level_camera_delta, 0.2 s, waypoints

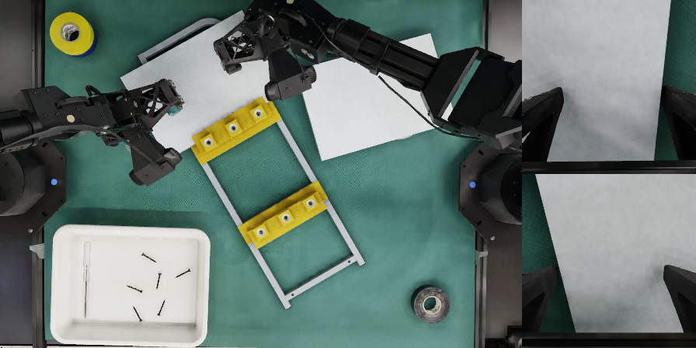R -7 852 207, -19 98 -11, -88 -21 -41, 70. L -180 854 101, 20 97 12, -84 24 -48, 70. Camera 884, 2 100 -2, 100 -2 0

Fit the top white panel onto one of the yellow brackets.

R486483469500497505499 L511501494501503498500
